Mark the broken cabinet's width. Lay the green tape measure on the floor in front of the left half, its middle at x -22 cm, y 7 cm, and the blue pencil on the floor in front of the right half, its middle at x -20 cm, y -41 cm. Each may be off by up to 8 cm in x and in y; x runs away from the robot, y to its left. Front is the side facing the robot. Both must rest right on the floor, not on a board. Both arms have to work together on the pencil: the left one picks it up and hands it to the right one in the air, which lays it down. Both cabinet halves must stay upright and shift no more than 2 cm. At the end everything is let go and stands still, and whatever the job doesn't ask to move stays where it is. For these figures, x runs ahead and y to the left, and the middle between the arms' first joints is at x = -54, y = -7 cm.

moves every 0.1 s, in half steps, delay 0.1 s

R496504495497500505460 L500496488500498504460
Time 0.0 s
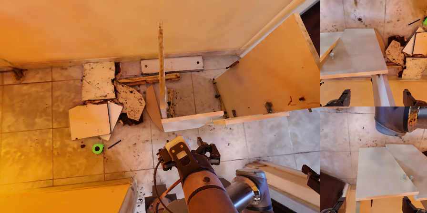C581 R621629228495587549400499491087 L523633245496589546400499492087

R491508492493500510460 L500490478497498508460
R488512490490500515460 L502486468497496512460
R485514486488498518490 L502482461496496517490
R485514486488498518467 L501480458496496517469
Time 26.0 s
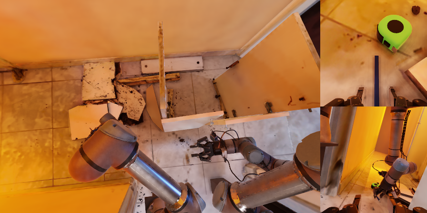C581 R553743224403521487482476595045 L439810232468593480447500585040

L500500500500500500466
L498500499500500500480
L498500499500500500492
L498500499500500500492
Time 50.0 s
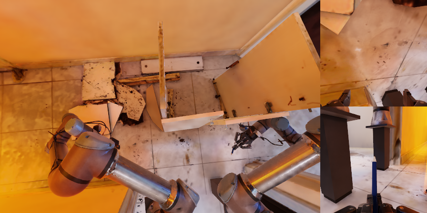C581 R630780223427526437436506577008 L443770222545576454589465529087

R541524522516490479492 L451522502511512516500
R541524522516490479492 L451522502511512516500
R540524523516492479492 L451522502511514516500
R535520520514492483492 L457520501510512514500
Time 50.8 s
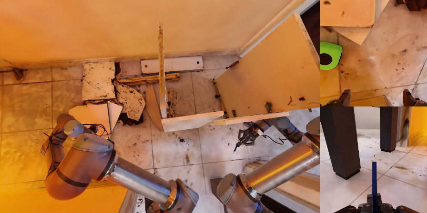C581 R639785227437544436431508572008 L432775223531585458595474518087

R529518521516494482492 L462518499508510513500
R529518521516496482492 L462520499508510513500
R528518523516496482492 L462520499508512513500
R529520526517496480492 L461522498510512514500
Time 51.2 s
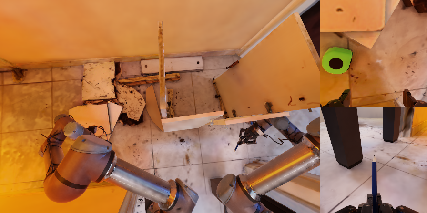C581 R643788230443553437430509571008 L427778223525588460597479512087

R530520527520496480492 L458524499510512514500
R531522530521496478492 L458526499510512514500
R531522530524496477492 L458526499510512514500
R530522531524498477492 L458528499510512514500
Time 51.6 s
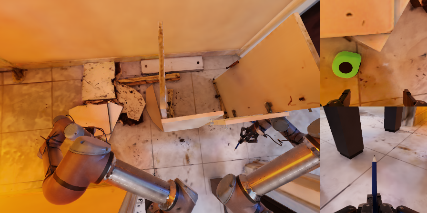C581 R646790232449562441430509570008 L422781223518591463598484507087

R526520529523498479492 L461526498508512513500
R525522531523500479492 L462528499508512513500
R524522530526500479492 L462528499508512513500
R523524531526502479492 L462530499508510513500
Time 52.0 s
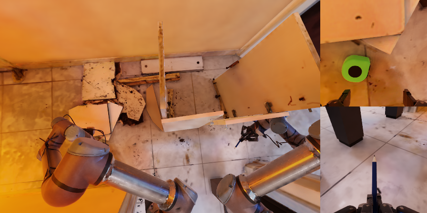C581 R649793235455572447430509571008 L418784223511593466599489502087

R519522529525502480492 L465528499507510512500
R518522528525504483492 L468530498507508512500
R517522525524504485492 L472532496505508510500
R515524524526506486492 L474532495506508509500
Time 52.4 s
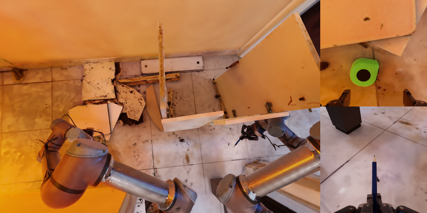C581 R652796239461580454431507572008 L413787223505595469600494497087

R515522524525506487492 L477534495506508509500
R512520522521506490492 L482530495505506508500
R510520518515504491492 L486530496504506505500
R507522512512504493492 L492528495
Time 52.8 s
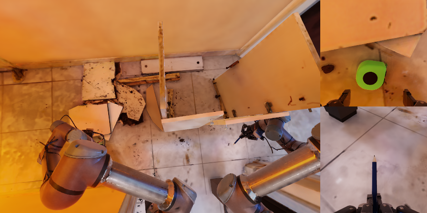C581 R653799241465586463433504574008 L410791222500596471600498494087

R505524508508502495492 L496528495
R501524506507502497492 L499528494
R500524504 L499526494
R500522504 L498524496
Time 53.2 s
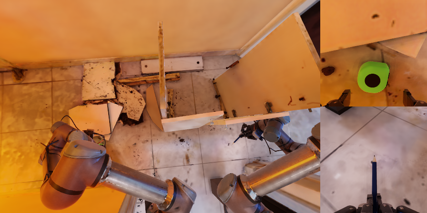C581 R654801242466588467433503575008 L409794222499596472600499493087

R501520503504502500492 L498522496
R501518503 L498520496
R502516504 L499518497
R502516504 L499516497
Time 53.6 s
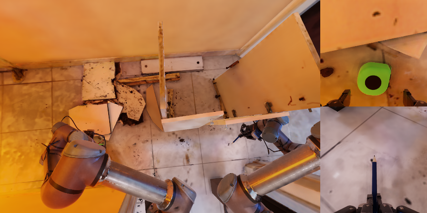C581 R654803242466589468434502575008 L409796222499596472600499493087

R501514506504502498492 L499516497
R501514506 L499514497501500503500
R501512506 L499514497
R501510503 L499512497
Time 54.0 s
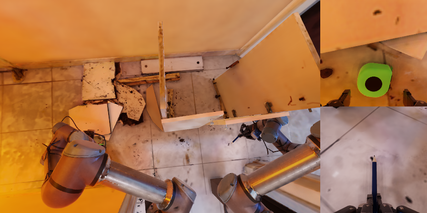C581 R654805243467589469434501575008 L408798222499596472600499493087

R499510502 L502512497
R499510502 L502512497
R501510503 L502512497
R501510503503500499492 L502512497
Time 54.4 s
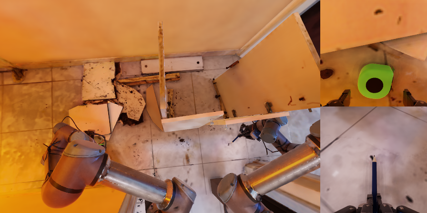C581 R654806243467589469434501575008 L408799221498596473600500493087

R502510504 L499512497
R502510504 L499512497
R501510503 L499512497
R501510503 L499510497
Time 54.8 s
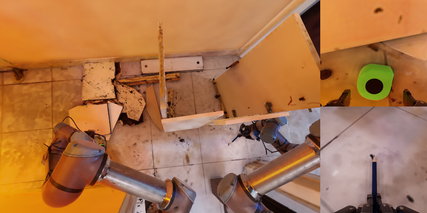C581 R654807243467590470434501575008 L408800221498596473600500493087

R501506503 L499508497
R502504504 L499506497
R502504504 L501506498
R502502504 L501504498
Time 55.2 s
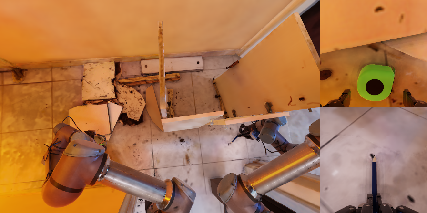C581 R654808243467590470434501575008 L408800221498596473600500493087

hold
hold
hold
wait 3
R498500499502500501537 L499506502500502500500
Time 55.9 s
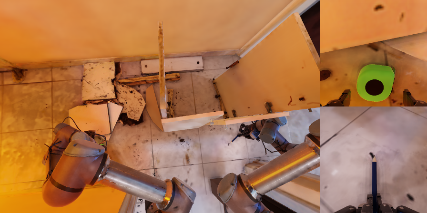C581 R655808243467590471434501575008 L408801221498596472600500493087

R498500499502500501537 L499512502
R498500499502500501537 L499518502500504500500
R498500499500500500537 L501520503
R498500499500500500530 L501522503
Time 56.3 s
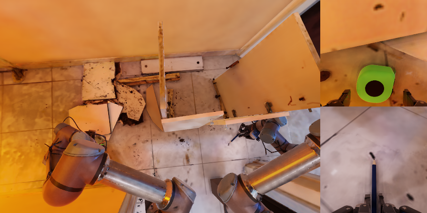C581 R655808243467590471434500575022 L408802221498596472600500492087

R500500500500500500516 L501520503
L501518503500504500500
L498516503
L499516502
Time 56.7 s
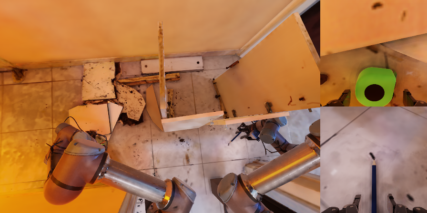C581 R654808243467590471434500575045 L408804221498596472600500491087

L499514502
L499512502
L501512503
L501510503
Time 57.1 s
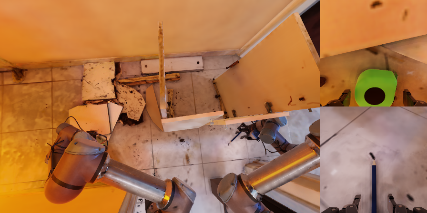C581 R654808243467590471434500575045 L408806221497596472599500490087

L501510503
L499510502
L499508502500502500500
L499508502
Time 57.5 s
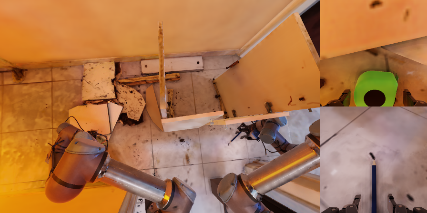C581 R654808243467590471434500575045 L408807221497596472599500490087

L499508502
L499508502
L499510502
L499510502
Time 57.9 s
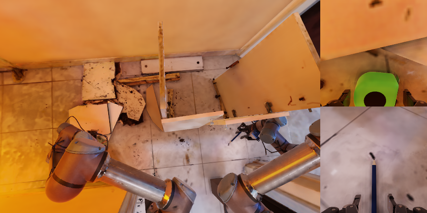C581 R654808243467590471434500575045 L408808221497596472599500489087

L501508503
L501506503
L501504503
hold
